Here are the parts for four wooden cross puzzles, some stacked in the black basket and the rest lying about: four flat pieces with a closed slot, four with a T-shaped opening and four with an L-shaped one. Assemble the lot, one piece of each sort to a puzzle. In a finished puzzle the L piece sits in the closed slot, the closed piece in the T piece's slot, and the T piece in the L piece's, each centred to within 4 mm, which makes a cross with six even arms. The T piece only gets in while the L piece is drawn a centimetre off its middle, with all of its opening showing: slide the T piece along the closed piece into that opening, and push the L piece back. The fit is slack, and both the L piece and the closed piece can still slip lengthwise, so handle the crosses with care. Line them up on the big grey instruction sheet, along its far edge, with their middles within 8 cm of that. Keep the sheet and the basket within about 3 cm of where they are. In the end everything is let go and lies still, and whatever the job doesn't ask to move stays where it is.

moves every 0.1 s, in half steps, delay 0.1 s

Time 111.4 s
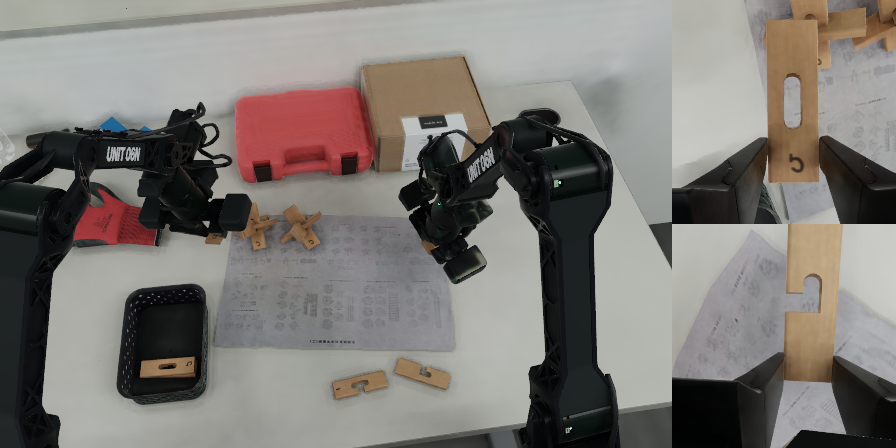C556 R544715385495598520551520416028 L450707388524597506596477481028

R472488477512460499490 L523476488491514489490
R472488477514460499490 L521478488491512489490
R472490477514460499490 L521476488493512489490
R472488479514460499490 L521478486493512489490
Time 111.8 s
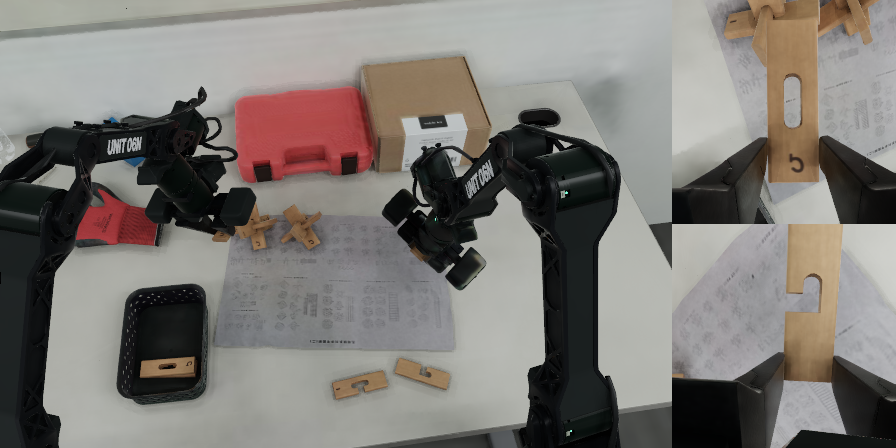C556 R539713381489596526572526435028 L455702386532595497592468475028

R474490477514460499490 L523478488491512487490
R472488477516460498490 L523478488491512487490
R474488477516462498490 L523480486491512487490
R474490477516462498490 L521480488493510487490
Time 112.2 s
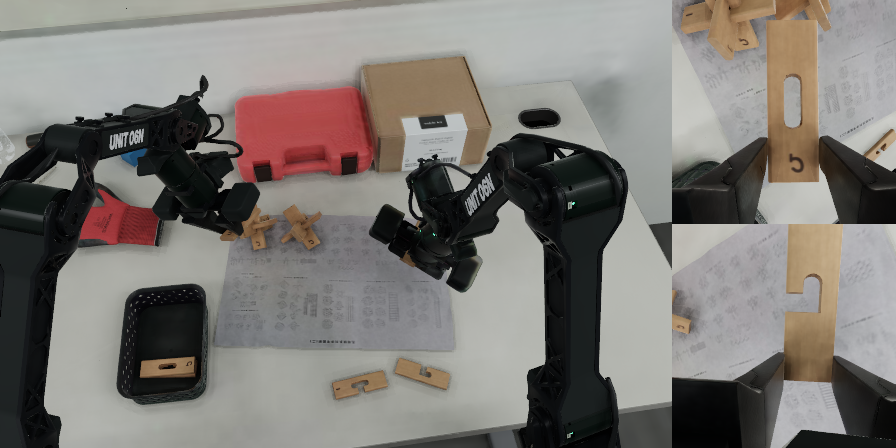C556 R534711376481593531587531461028 L460698383540591489586459470028

R472490477516462498490 L523480486493510487490
R472488477518462498490 L523482486491510487490
R472488477518462498490 L523480488491510487490
R472488477519462496490 L523482486491510485490
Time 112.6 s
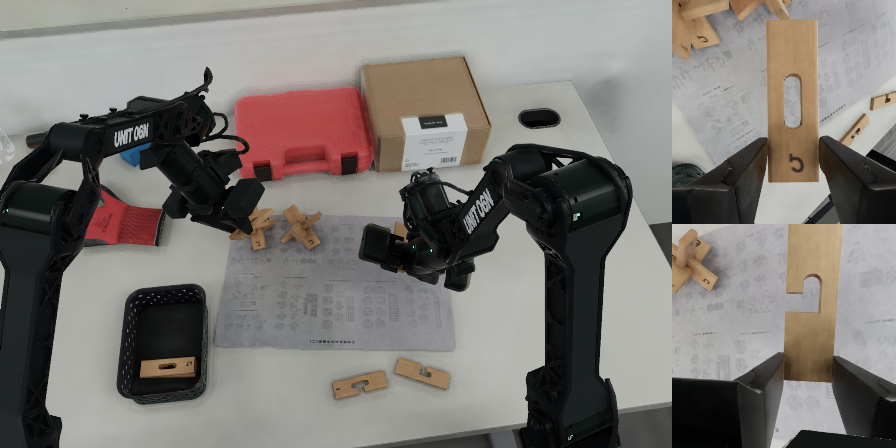C556 R529709372474590535593533485028 L464695381546587483581451467028

R474488477519462496490 L523482486493510485490
R474488477519462496490 L523482488493510485490
R472488477520462496490 L525482486493510485490
R472488477522464496490 L525482486493508485490
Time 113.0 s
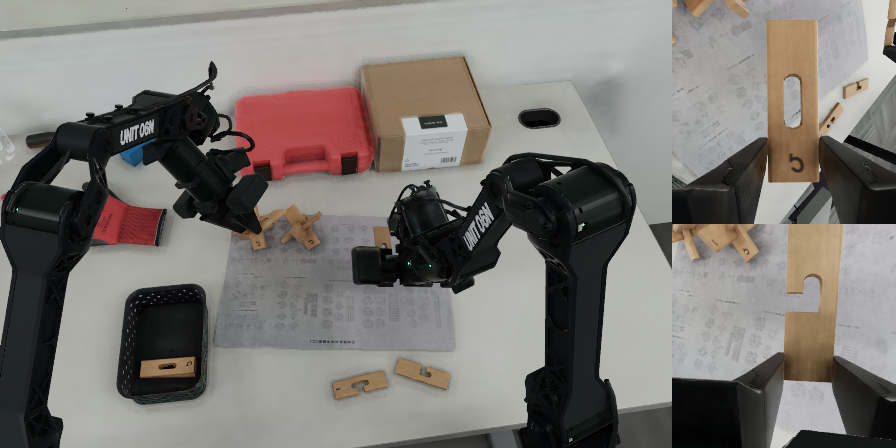C556 R524707367466585539594530517028 L469691379554580474572440465028

R472490475520464496490 L525484486491508485490
R474488477520464496490 L525484486492508483490
R474490477522464496490 L526484484494508483490
R474488477524466496490 L528484485494506483490
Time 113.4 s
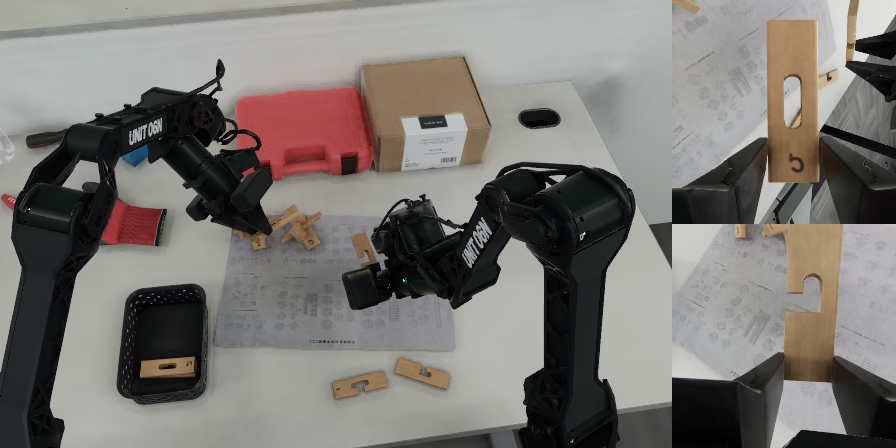C556 R518705363457581541587523545028 L474687375561572466563431465028

R472488477525466494490 L528486485494506483490
R472490477523466494490 L530488485494506483490
R472490477524466496490 L532490481494506483490
R476490478524468496490 L532494479493504485490
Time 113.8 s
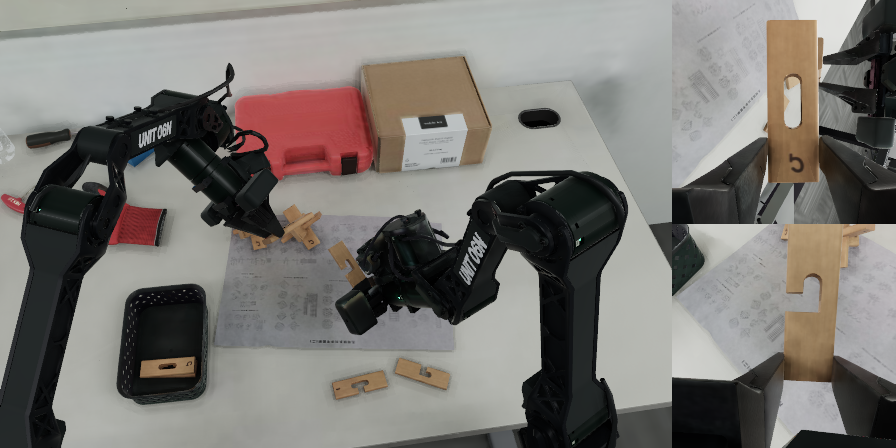C556 R513703359450575543573511567028 L480685372567563461553422466028

R480490482520474496490 L532496481495502487490
R483494484514480497490 L526500482495502489490
R491496493508490499490 L520504486499502494490
R498498498 L515506489
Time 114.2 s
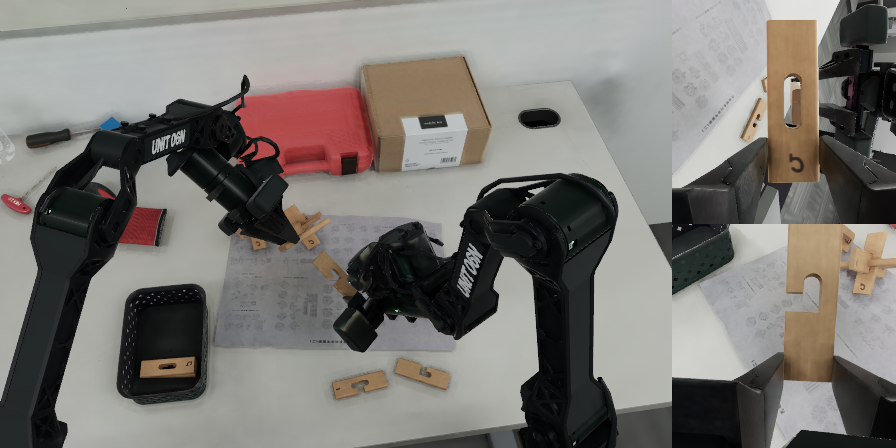C556 R509701356444571543561501579028 L486684369571556458545417467028

L511508489498500500490
L511504493
L509504495
L509504495500500498490
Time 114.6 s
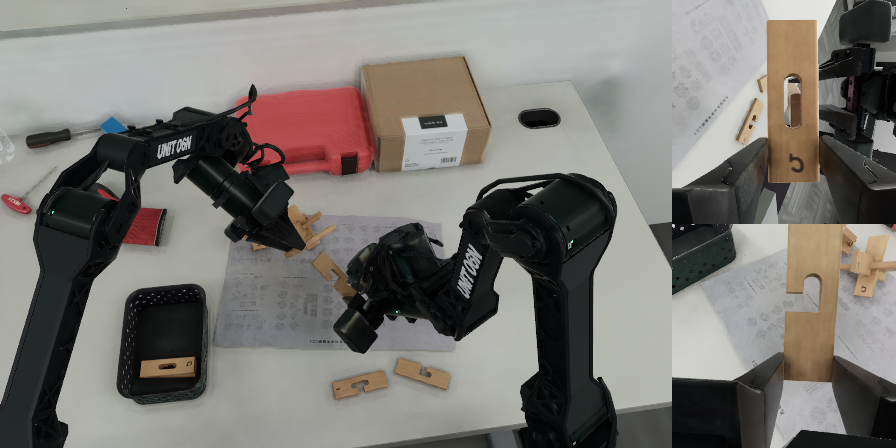C556 R509701356444570543561500579028 L488686367572555457545417468028

L511504493
L509504495
L504502498
hold
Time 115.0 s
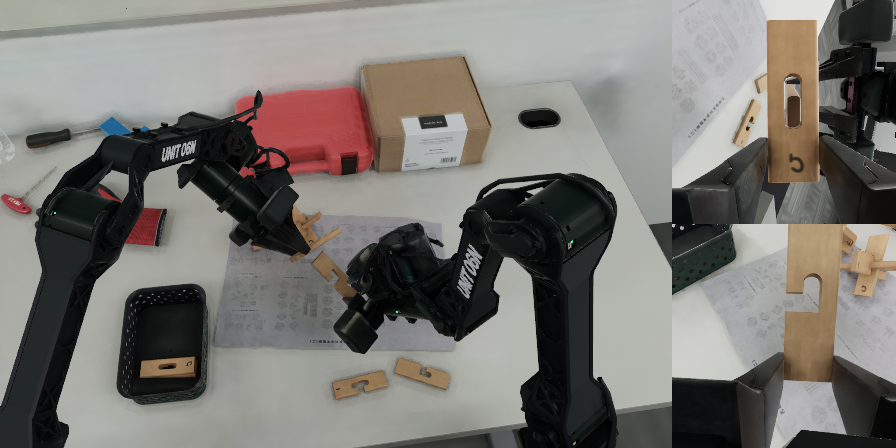C556 R509701356444570543561500579028 L490686366572555457544416468028

hold
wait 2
L501506494496500498490
L505512488
L505512486
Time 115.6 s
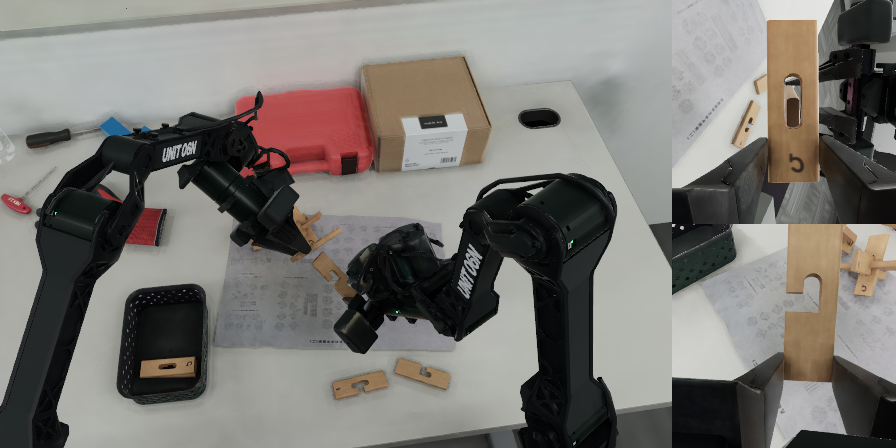C556 R509701356444571543561500579028 L490686366572554457544416468028

L505508488
L501502490
L499500488
L497498488
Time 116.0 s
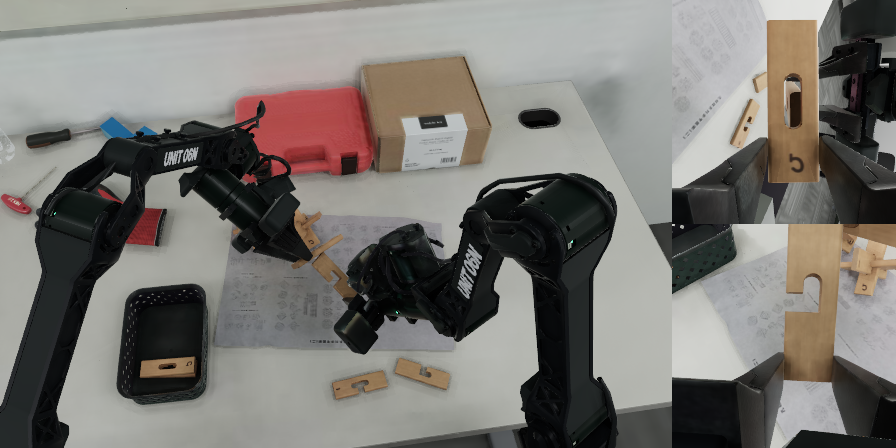C556 R509701355444571543561500580028 L490688364573553457543415468028

L497496488
L497496488500498498490
L497498488502494496490
L503502488507486495490
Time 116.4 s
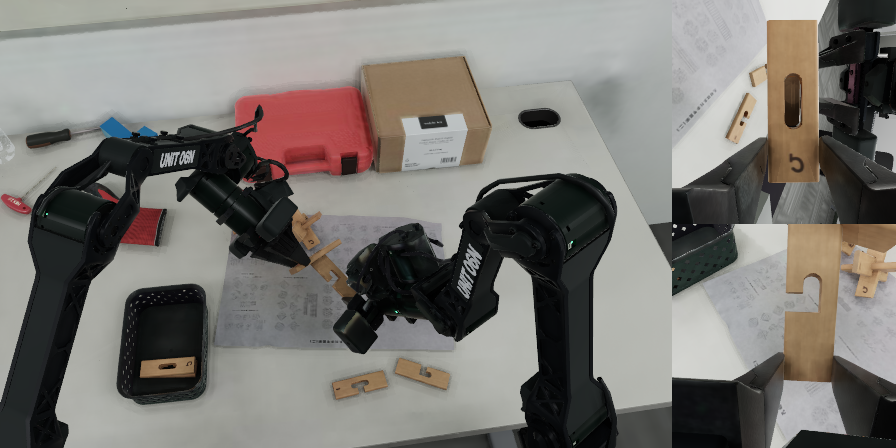C556 R509701355443570543560500580028 L490688361574553457543415469028

L505506490509478491490
L507508493511478491490
L507508493509480491490
L505508494509482493490
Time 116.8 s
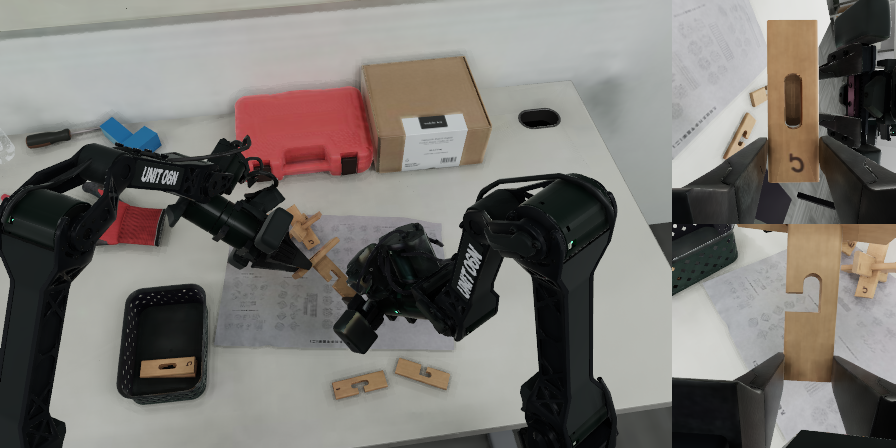C556 R509701355443570543560500580028 L491688360581551472543415469028

L503508494504488496490
L506506497
L508506497
L504504496
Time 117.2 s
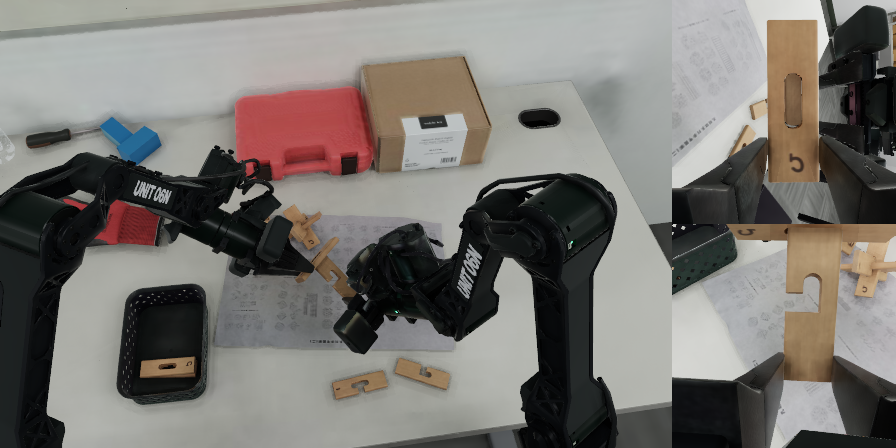C556 R509701356443570543560500580028 L492689359584550479543415469028

hold
hold
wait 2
L509510493502500502490
L515516489
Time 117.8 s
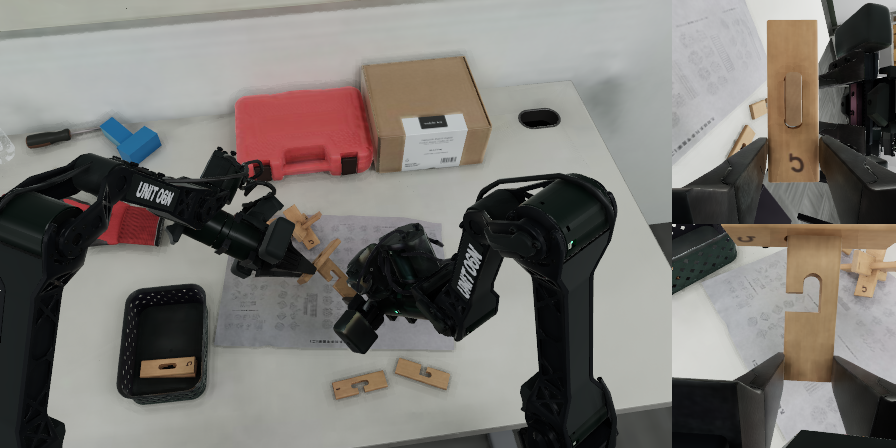C556 R509701356443570543560500580028 L492690359584550479543415470028

L524522480
L526524479
L518516486
L515514487
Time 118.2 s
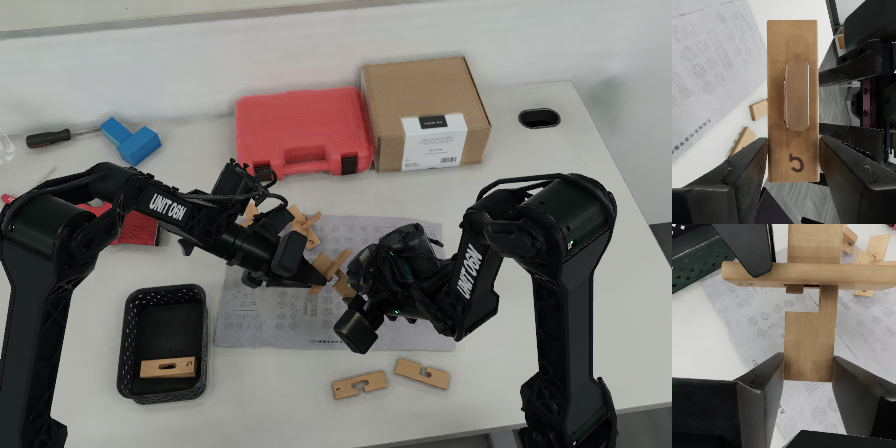C556 R509701355443570543560500580028 L497694355584551480544416469028

L515514487
L515514487
L511510491
L509508493
